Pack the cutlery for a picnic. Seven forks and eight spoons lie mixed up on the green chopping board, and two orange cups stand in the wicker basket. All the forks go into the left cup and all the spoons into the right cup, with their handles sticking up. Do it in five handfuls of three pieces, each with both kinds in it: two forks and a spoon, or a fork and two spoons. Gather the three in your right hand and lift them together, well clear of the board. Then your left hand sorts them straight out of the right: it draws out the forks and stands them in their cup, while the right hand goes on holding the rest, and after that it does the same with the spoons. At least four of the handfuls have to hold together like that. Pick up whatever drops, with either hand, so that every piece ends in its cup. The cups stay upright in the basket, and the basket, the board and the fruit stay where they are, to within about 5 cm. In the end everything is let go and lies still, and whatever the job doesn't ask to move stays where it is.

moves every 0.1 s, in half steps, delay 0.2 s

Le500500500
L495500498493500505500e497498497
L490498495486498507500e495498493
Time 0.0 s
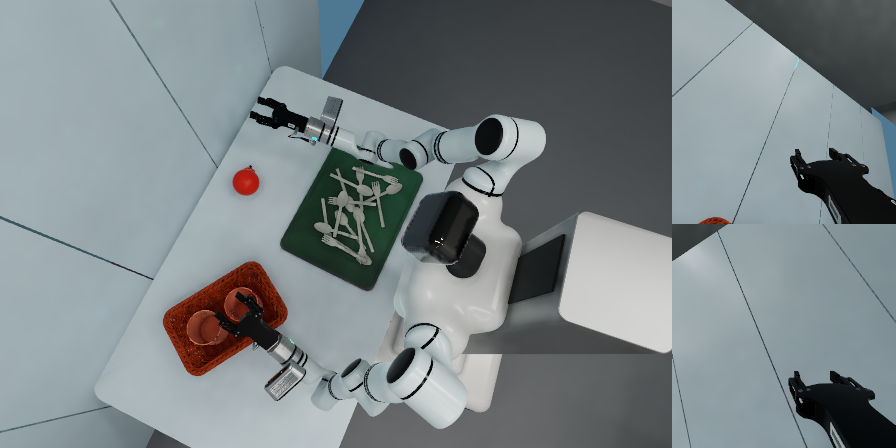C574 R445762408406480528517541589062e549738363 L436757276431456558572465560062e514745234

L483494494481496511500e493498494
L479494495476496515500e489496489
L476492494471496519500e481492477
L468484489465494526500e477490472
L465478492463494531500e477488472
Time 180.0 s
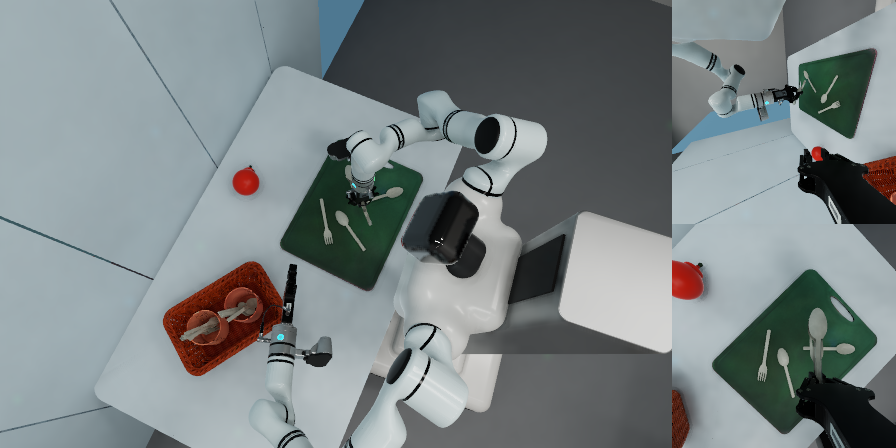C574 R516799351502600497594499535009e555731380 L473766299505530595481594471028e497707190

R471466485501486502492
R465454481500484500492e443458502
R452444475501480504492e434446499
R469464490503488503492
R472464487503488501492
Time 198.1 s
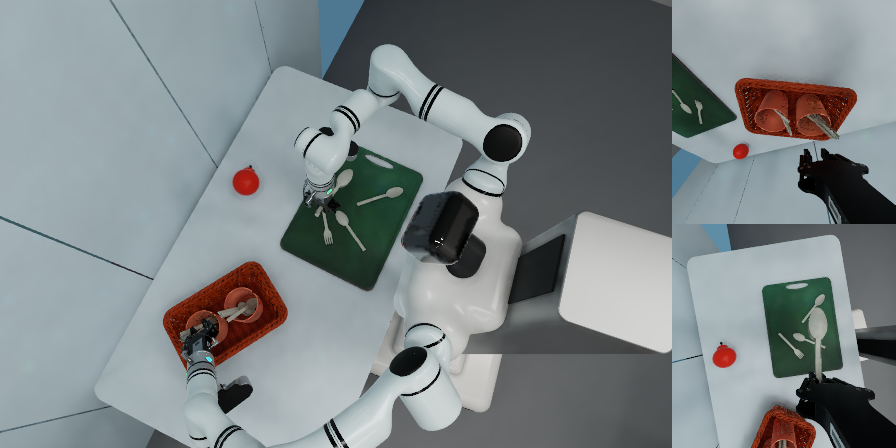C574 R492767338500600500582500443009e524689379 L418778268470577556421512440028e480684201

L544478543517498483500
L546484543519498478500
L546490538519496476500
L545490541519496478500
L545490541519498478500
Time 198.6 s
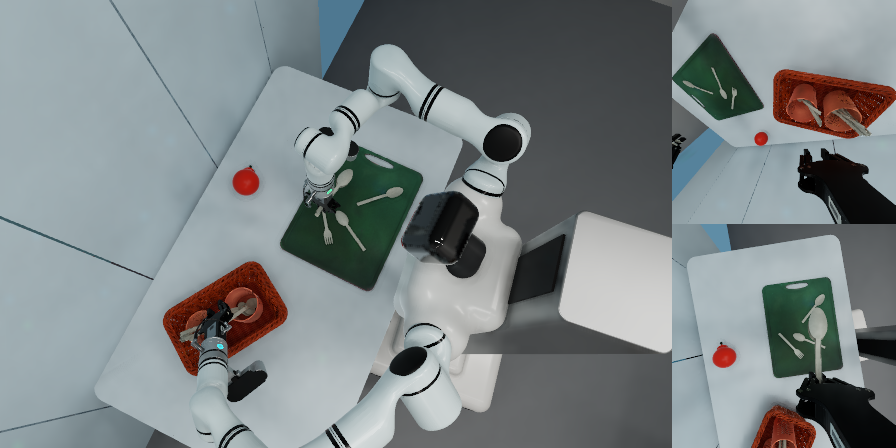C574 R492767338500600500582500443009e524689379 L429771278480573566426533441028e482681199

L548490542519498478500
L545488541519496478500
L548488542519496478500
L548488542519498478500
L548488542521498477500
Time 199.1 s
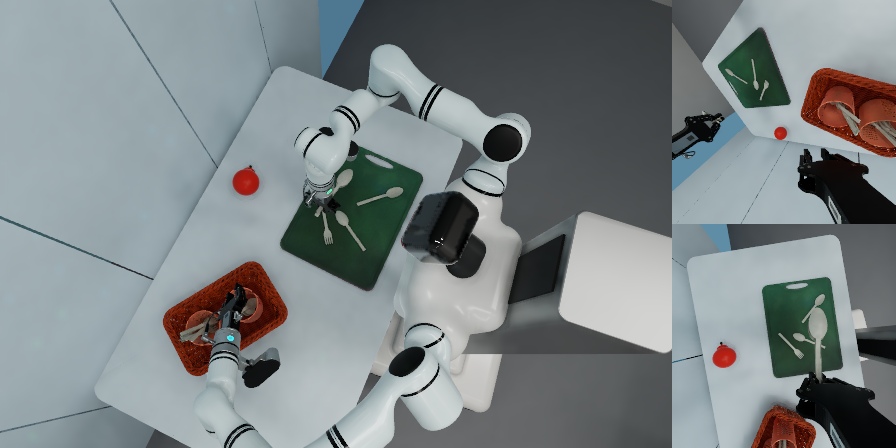C574 R492767338500600500582500443009e524689379 L440769288491563577436556446028e483685198

L546488543521496477500
L545488541519496478500
L548486542519498478500
L548486542521498477500
L548486542521496475500
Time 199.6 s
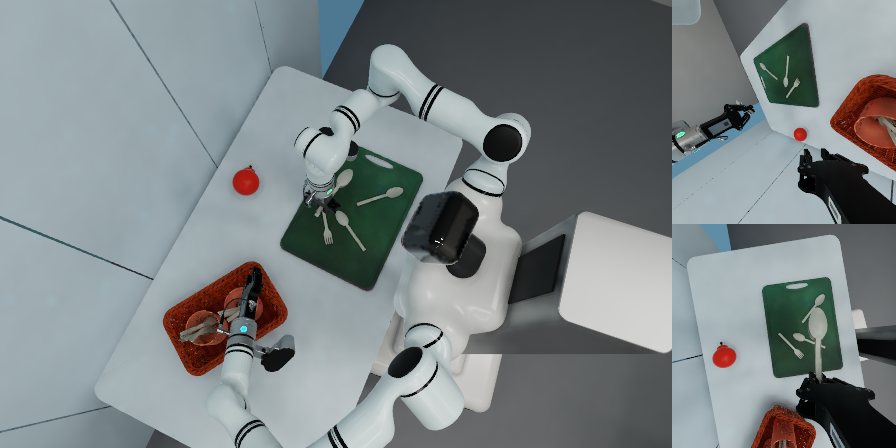C574 R492767338500600500582500443009e524689379 L452766298500550587451575456028e484693198

L548486542519496476500
L546486543519496478500
L545486541521496477500
L545486541521498477500
L546486543521498477500
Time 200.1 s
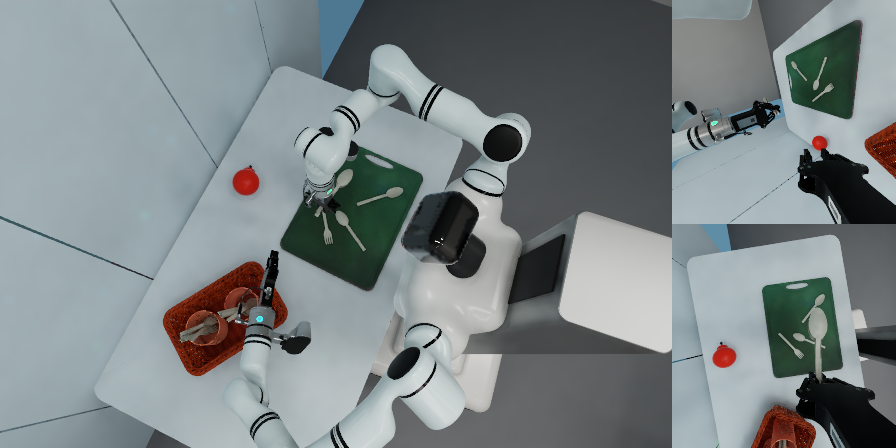C574 R492767338500600500582500443009e524689379 L463763308505534594469590469028e486703198

L543486541519496478500
L544486539519496478500
L543486541518496480500
L542488544517498483500
L539496547511498489500
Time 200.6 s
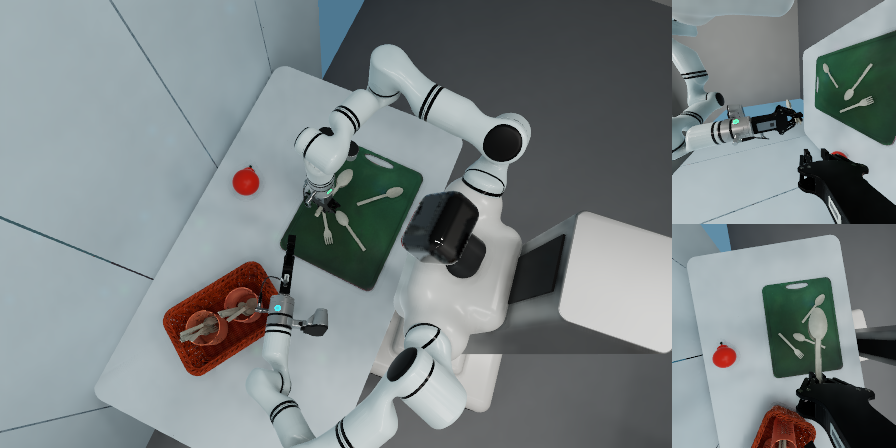C574 R492767338500600500582500443009e524689379 L475760318508516598488598485028e490714200

L535504547504498494500
L521502528
L518502525
L520506531
L525502531
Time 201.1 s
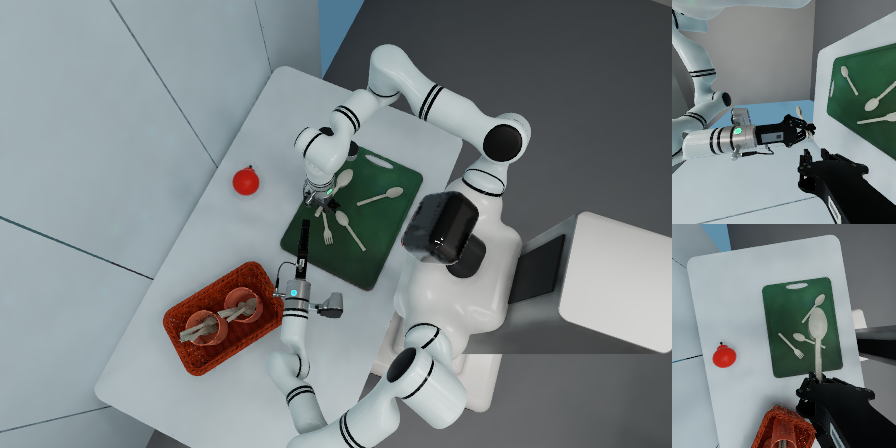C574 R492767338500600500582500443009e524689379 L481761327507512599493599488028e493721204

L518500525
L515498522
L513498518
L512498515
L509498514
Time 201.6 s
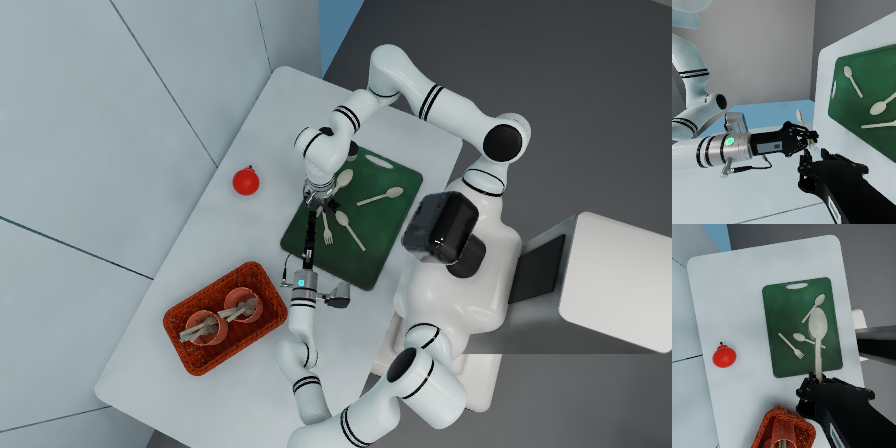C574 R492767338500600500582500443009e524689379 L486762333507512599493599489028e494724207

L506498511
L508498510
L509498512
L509498514
L508498510
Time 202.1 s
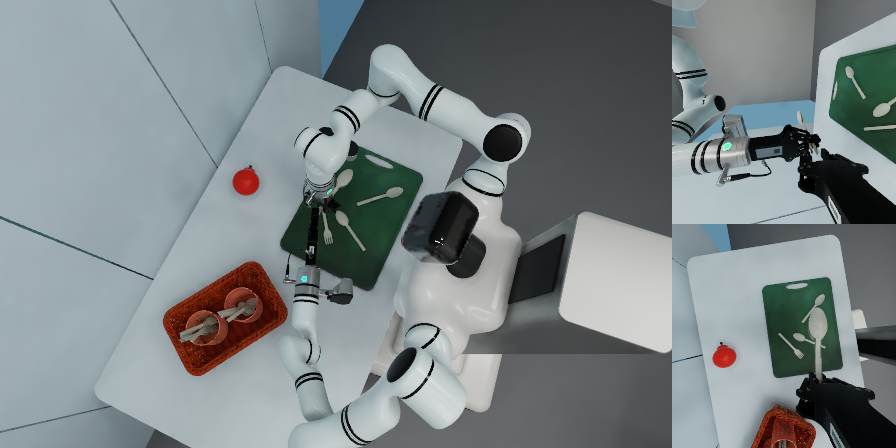C574 R492767338500600500582500443009e524689379 L487762335507512599493599489028e494726208

L504496505502502499473
L501496504502502499473
L501498504500500500485
hold
hold
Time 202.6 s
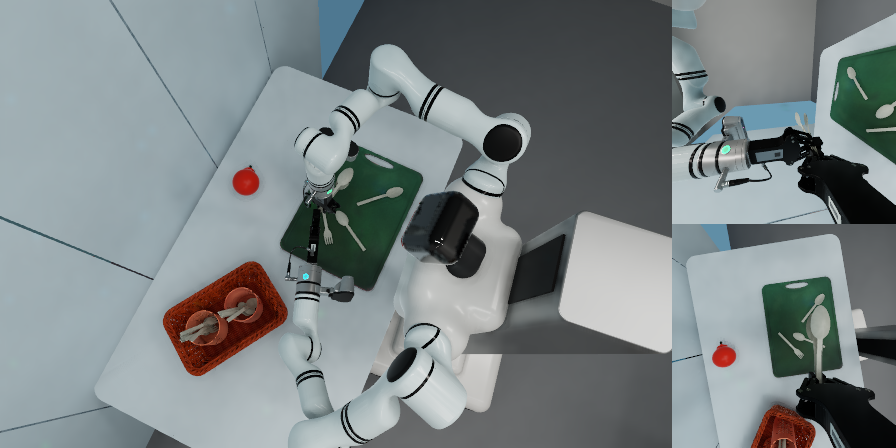C574 R492767338500600500582500443009e524689379 L488762336507511599493599489004e494726209

hold
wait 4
R500502500500500500507
hold
hold
hold
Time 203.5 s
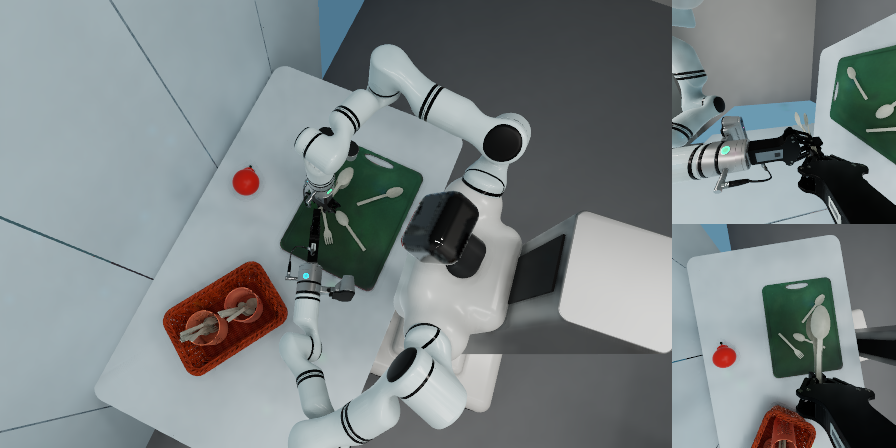C574 R492767338500600500582500443009e524689379 L488762336507512599493599489004e494726209

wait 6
R500500500500500500508
hold
hold
hold
hold
R500500500500500500537
R500500500500500500537
